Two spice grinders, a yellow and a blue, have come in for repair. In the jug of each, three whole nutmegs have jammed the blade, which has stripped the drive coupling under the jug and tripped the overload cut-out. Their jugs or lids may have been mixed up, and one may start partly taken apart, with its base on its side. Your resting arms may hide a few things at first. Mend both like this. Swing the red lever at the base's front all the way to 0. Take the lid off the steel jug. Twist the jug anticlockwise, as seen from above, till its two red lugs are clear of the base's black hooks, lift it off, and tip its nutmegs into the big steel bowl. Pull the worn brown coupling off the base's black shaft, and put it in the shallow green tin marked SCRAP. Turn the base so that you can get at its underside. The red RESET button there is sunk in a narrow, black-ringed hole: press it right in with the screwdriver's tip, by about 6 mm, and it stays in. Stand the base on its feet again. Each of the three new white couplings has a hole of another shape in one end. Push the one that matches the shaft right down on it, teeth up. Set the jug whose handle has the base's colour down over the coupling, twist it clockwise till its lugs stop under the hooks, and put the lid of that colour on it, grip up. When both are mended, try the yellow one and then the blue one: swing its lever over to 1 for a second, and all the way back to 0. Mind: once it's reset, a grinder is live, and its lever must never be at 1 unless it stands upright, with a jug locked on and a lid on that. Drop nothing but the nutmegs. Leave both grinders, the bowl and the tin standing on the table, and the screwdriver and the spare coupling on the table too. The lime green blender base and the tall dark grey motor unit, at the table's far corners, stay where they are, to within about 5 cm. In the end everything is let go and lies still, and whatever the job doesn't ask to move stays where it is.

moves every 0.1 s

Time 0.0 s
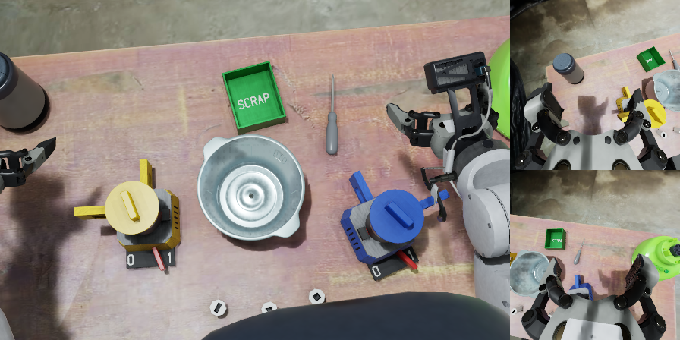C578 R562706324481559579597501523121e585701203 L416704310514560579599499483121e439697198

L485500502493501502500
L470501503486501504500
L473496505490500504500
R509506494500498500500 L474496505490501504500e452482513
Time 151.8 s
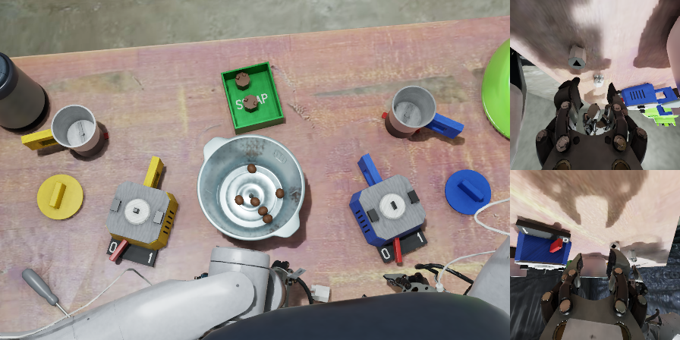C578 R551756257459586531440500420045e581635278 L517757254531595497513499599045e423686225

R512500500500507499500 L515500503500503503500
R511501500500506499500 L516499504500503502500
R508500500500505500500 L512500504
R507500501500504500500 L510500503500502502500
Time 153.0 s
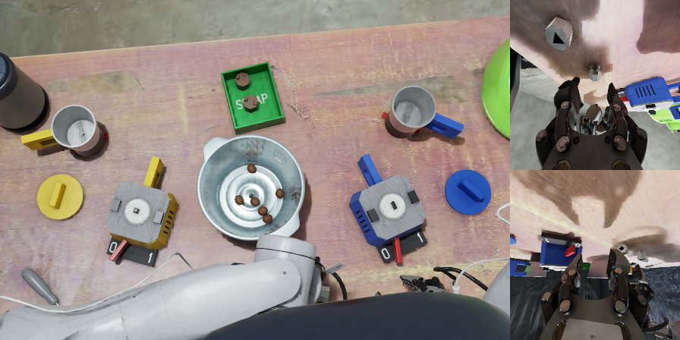C578 R556756257464586535430500428045e587636277 L526756255526597495519501598045e435686233

R502500501
R502500501
R502500501
R502500501
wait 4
L501510500
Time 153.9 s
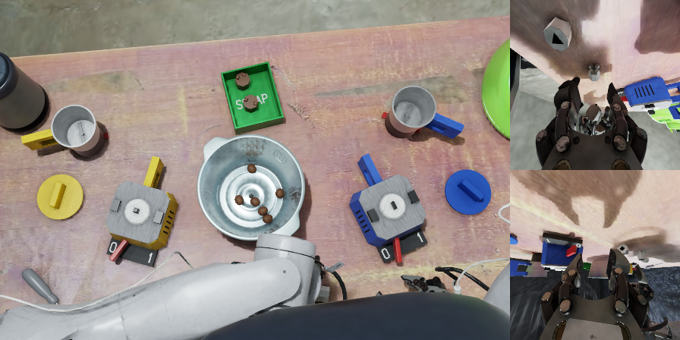C578 R557756257464586536430501429045e587636277 L526757256526596495519500598045e435686233

L502518499
L501518497
L501515496
L501513497
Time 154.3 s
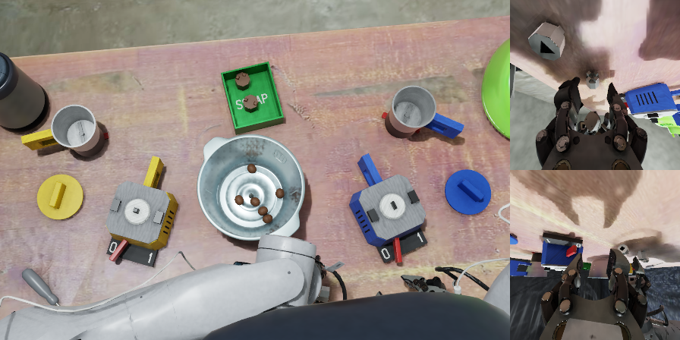C578 R557756257464586536430501429045e587636277 L527763256526597495518500598045e437686232

L500512497
L501508496
L501507497
L501507497
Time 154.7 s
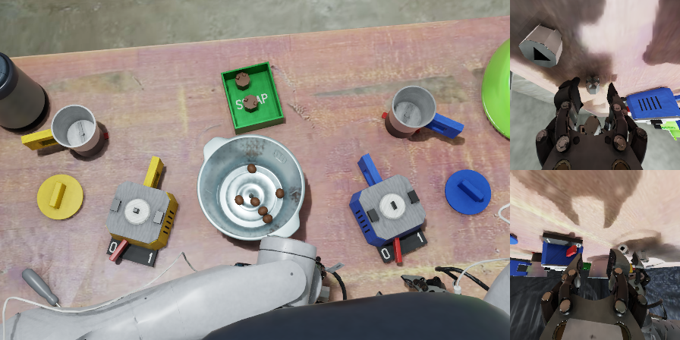C578 R557756257464586536430501429045e587636277 L528766256526597495518500598045e438687232

L500508497
L500508497
L500507497
L500505497500500501460
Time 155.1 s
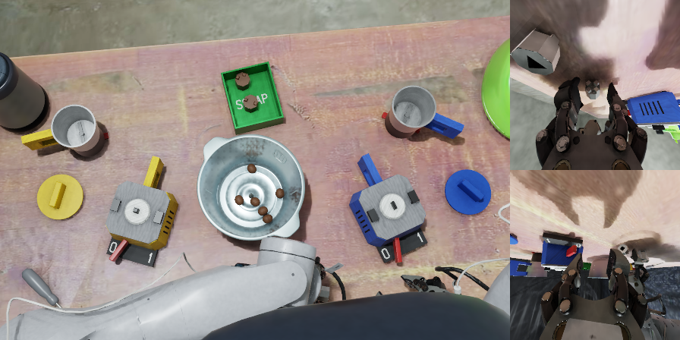C578 R557756257464586536430501429045e587636277 L528768256526597495518500598039e438687232

L500502497500500500460
L500501497500500500467
L500501498500500500474
L500501498500500500474
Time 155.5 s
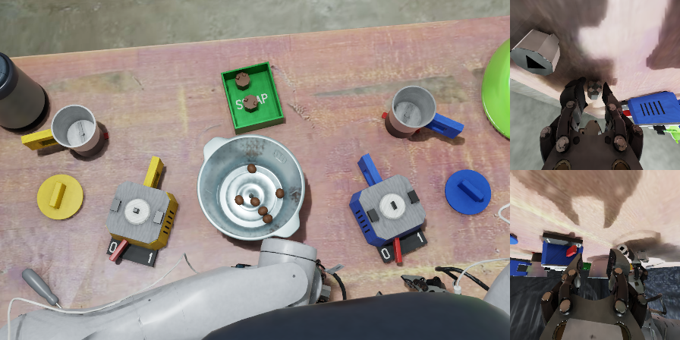C578 R557756257464586536430501429045e587636277 L528768256526597496518500598027e438687232

L500501498500500500474
L500501498
L500501497
L500501497
L499501498
L499501498
L499501498
L500501498
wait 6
L498486499
L498471499
L500475503
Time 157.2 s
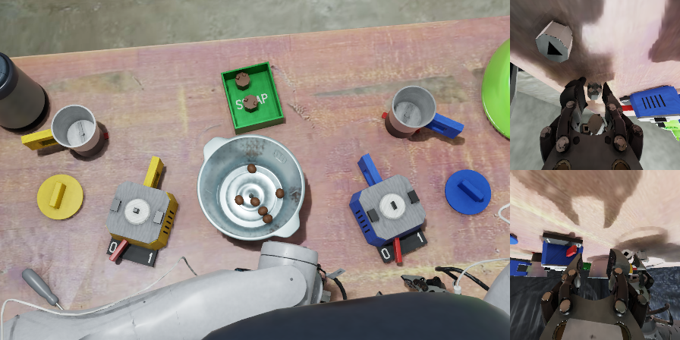C578 R557756257464586536430501429045e587636277 L528763254525597494519501598027e436687232

L498473507
L492468507
L493460508
L495475507
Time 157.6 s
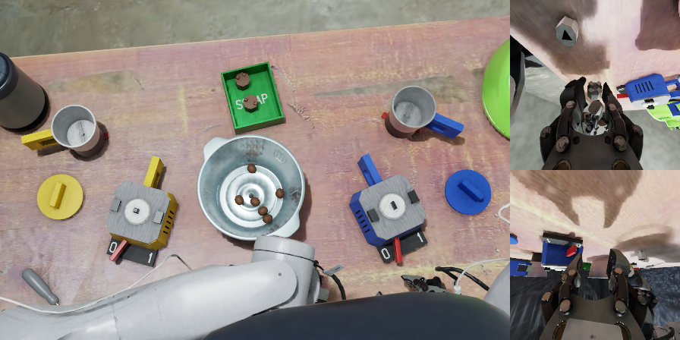C578 R557756257464586536430501429045e587636277 L525752254525597494519501598027e433685233

L495475507
L491469507501501500490e487483519
L491461509e485477525
L486462511505504499490
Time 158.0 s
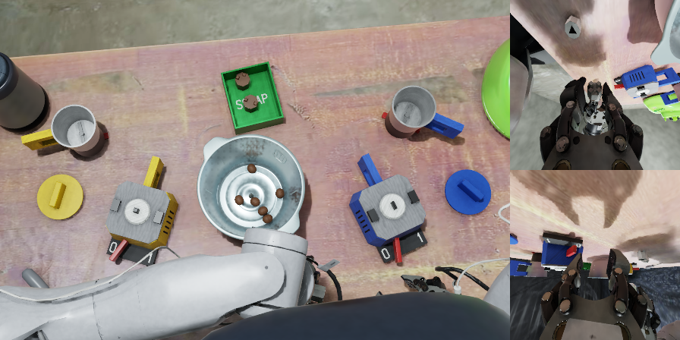C578 R557756257464586536430501429045e587636277 L522740255526596494520500598027e428679239

L485464510506506498490
L490477508504504499490e485478516
L489484510506506497490e481474516
L484486511509510496490
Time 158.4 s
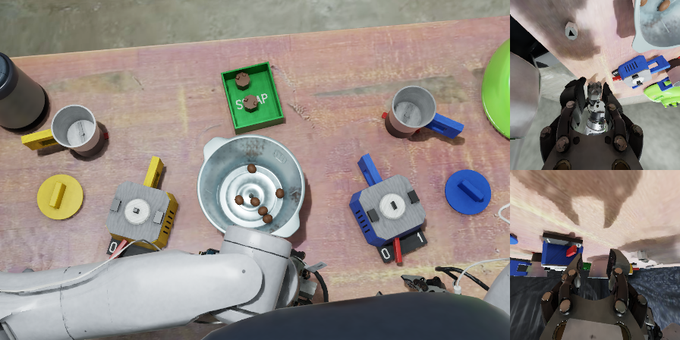C578 R557756257464586536430501429045e587636277 L517731257529596499529492595027e420671242

L479490513511513496490
L480495512511515495490
L479498512511515495490
L479499512511515495490
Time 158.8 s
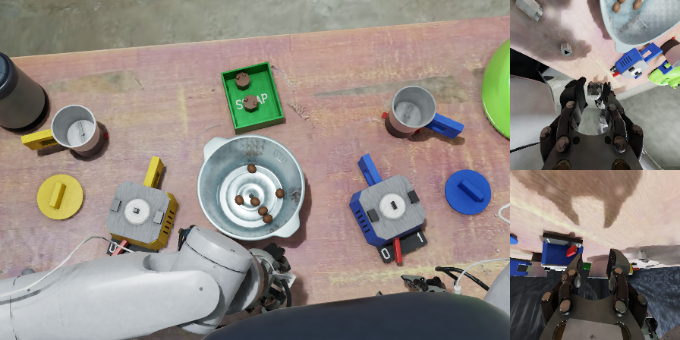C578 R557756257464586536430501429045e587636277 L510729261537593507547475585027e408665238

L479499512512515494490
L478499511512515494490e471475489
L478500509511514495490e473472491
L477498512512514496490
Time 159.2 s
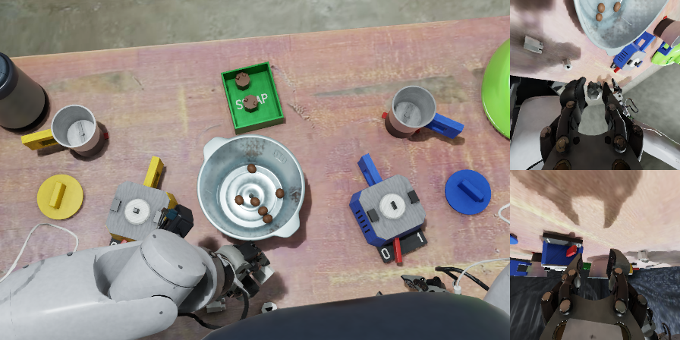C578 R557756257464586536430501429045e587636277 L502729264546588513561458567027e397657233

L478498512513514497490
L478499512514514497490
L479499512514514497490
L478499512514513497490
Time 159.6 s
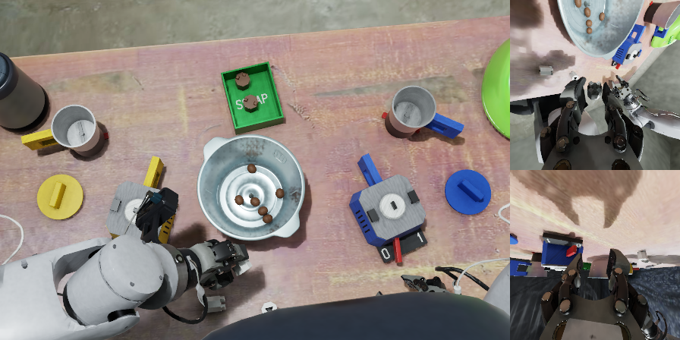C578 R557756257464586536430501429045e587636277 L495729267553583518570445546026e391650228

L478499513514513497490
L477499512514512498490
L477499513515511498490
L478499512516511498490
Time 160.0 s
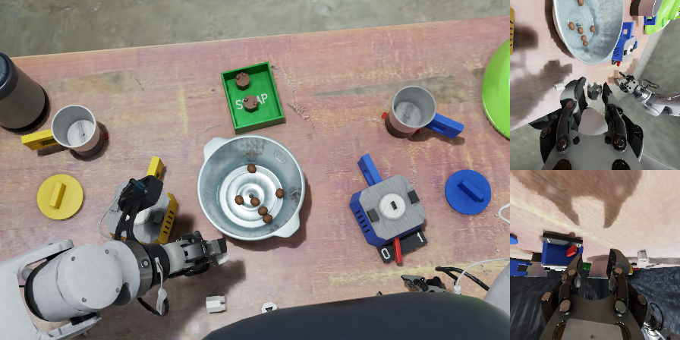C578 R557756257464586536430501429045e587636277 L487728271562575525573434516026e386643221

L478500512516511499490
L478500512516511499490
R487499500499496499500 L478499512516511499490
R474499500499492497500 L478500512516511499490
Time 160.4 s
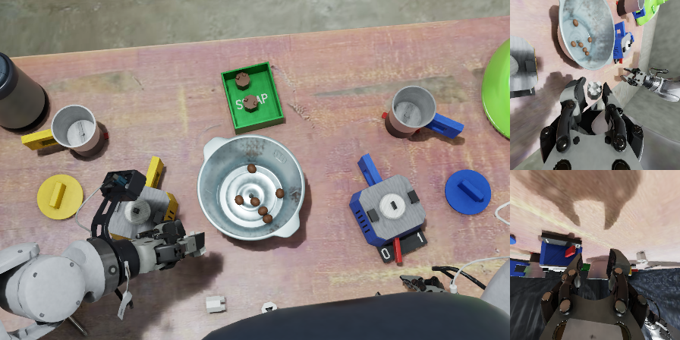C578 R557757257465587535431501428045e586636277 L480728274567568530573432491026e384640216

R463497500499489496500 L478500513517510499490
R463497498499488496500 L478500513517509499490
R462497499499488497500 L478500512517509500490
R464497499499488497500 L478500512517509500490
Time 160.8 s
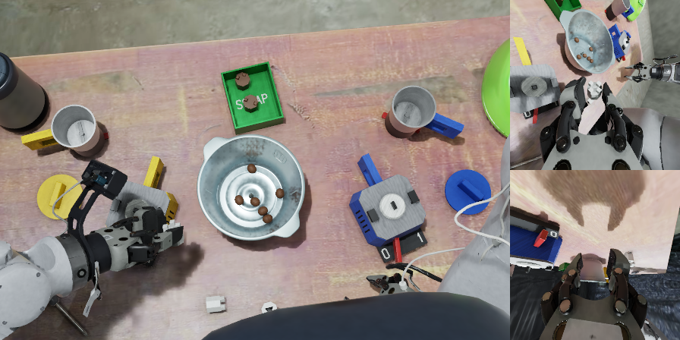C578 R544756256466590528442504418045e574633279 L472728278573559535568437464026e382639213

R463497500499488498500 L478500512517508500490
R464498500499488498500 L478501512518507500490
R463499499499488497500 L479501511518506500490
R463499499499488497500 L479501511518506501490
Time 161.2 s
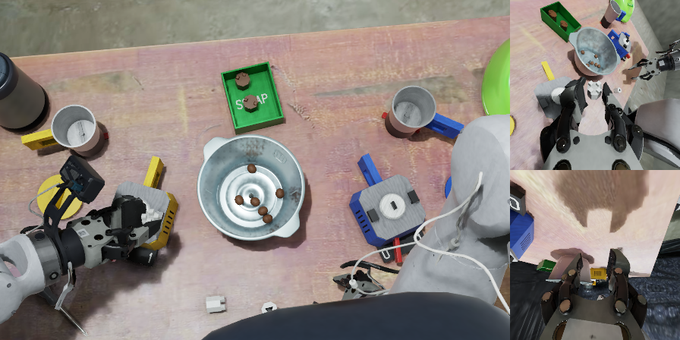C578 R529756255467592520458505409045e560628278 L462728282578548541562452438026e382640212

R463498499499488498500 L479500511518506501490
R464498500500488498500 L479499511519506500490e501508496
R464499499500488498500 L480499511519506500490e502510498
R464499498499488498500e485496495 L480499512519506500490
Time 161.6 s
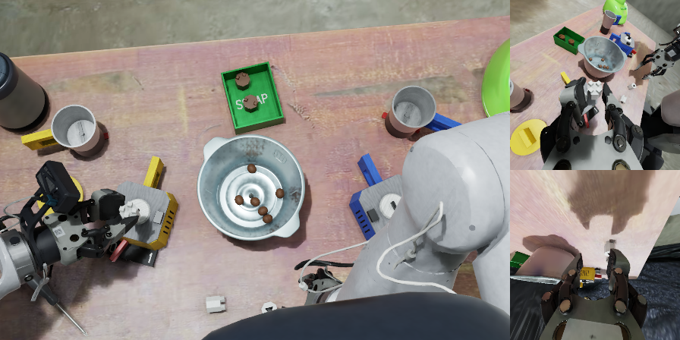C578 R516756254468594513473505404045e549625275 L454728285581538544556472422026e383642211

R464498499499488497500e491498497 L481499513519506500490
R463498500499489498500 L480499513519506501490
R463498499499489499500 L490505509516505501490
R464499499499488498500e488501496 L499510507513504500490
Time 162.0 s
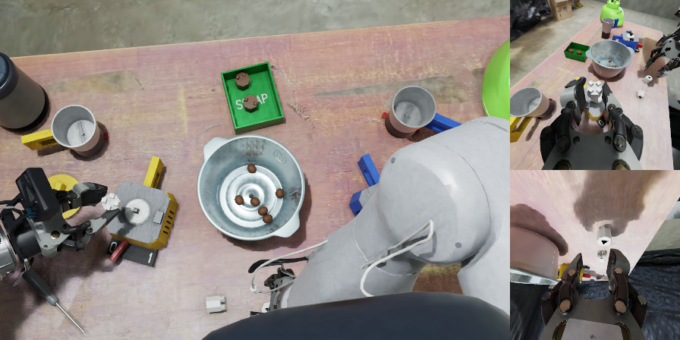C578 R503756253471595507489504401045e544624273 L448730288584528546549493413026e385647214

R468499499499489498500e495505499 L511516502507502499490
R472499499498493500500 L514518500
R479500497498494500500 L515516498
R485500497499495500500e503508502 L510510499
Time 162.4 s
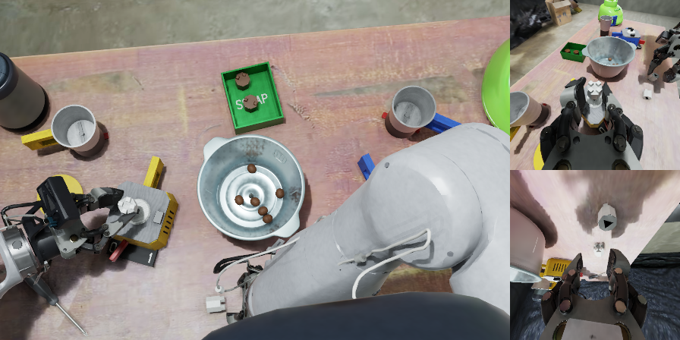C578 R493756253472596502500502400045e542625272 L453736288585526546548496413026e388653218

R487500497500496500500e506510503 L504506501
R488500497499498500500 L501504502
R488499497499497500500 L500504502
R489499497499496500500 L501503502
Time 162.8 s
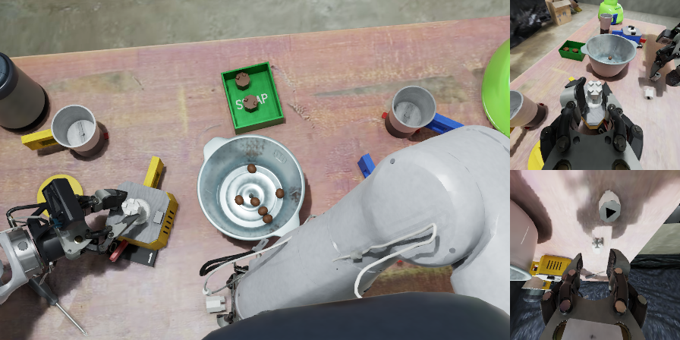C578 R489756252472596500504502400045e542627273 L454739288585526546549496413026e389655218

R490500497499497500500e501505500 L501502502
R491500498500497500500e502506501 L501502502
R491500497499498500500 L500502501
R493500498 L500502501
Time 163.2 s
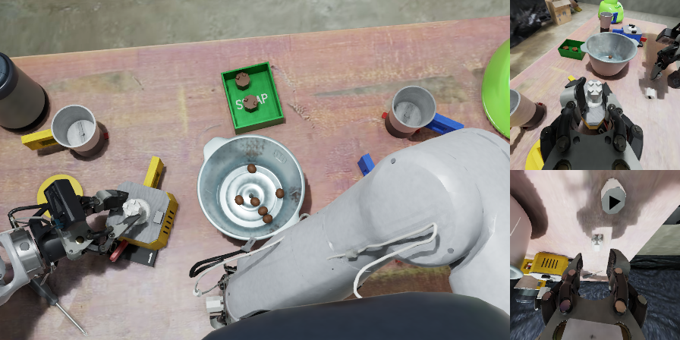C578 R486756252473596499508502400045e542628273 L454740288585526546549496413026e390656219

R495500498
R497500496 L501499502
R498500496 L501498502
R498500496 L501498502
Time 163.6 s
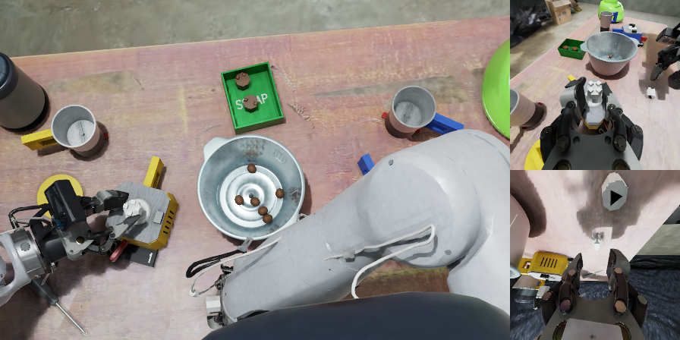C578 R486756252473596499508501400045e541629272 L454741288585526546549496413026e390656219

R499500498 L500498502
L500498502
L501498502
L501498502
L500498502
L500498502
L501498502
L501498502
L500498502
R499510499500499500500 L500499502
R499518499 L501500502499501500490
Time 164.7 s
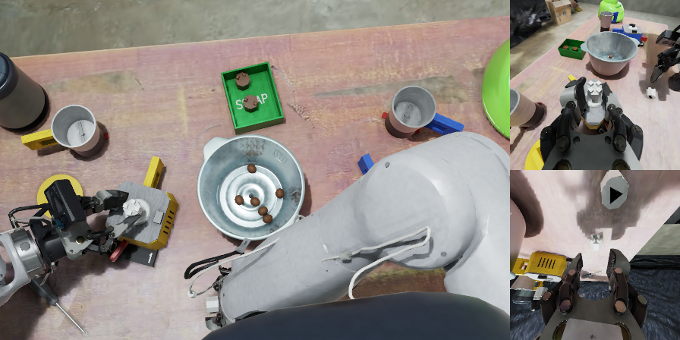C578 R485758251473596499509501400045e541630272 L454741288585526546548495413026e390656219

R500518499 L501501502
R500515499 L500502503
R500513500 L500502503
R500511500 L500502502
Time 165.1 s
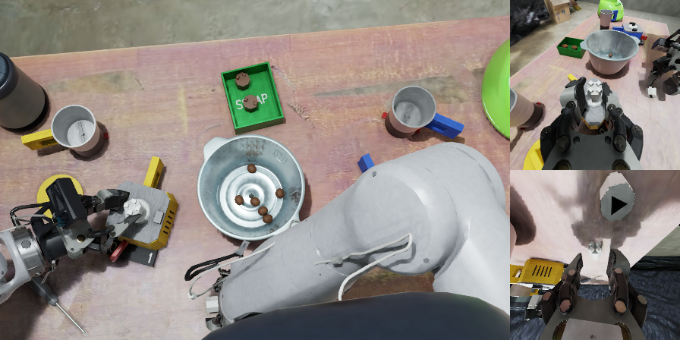C578 R484763251473596498509501400045e539635271 L454742288585527545548495412026e391657220

R501507500 L501502501
R500507500 L501502500
R500507500 L501502501
R500508500 L500502501
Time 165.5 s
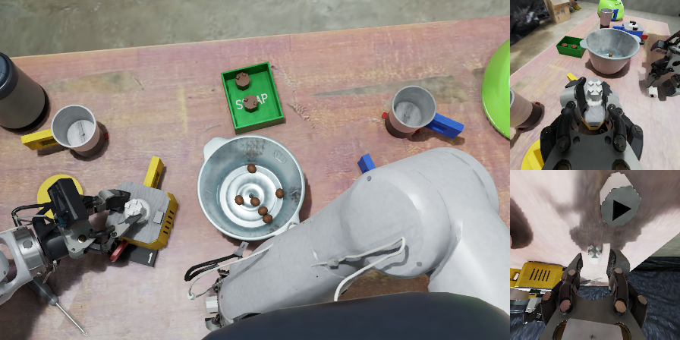C578 R484766251473596498509501400045e539637271 L454743288585527545548495412026e391658221

R501508500 L500502501
R501507501 L500502501
R501504500500499500460
R501502500500499500460
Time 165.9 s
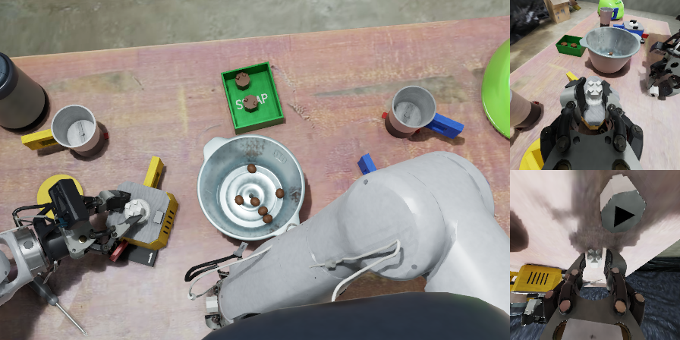C578 R484768251473596498509501400030e538639270 L454744288585527545548495412026e392659221

R501501501500500499466
R501501501500500499475
R501501501500500500475
R501501501500500500475
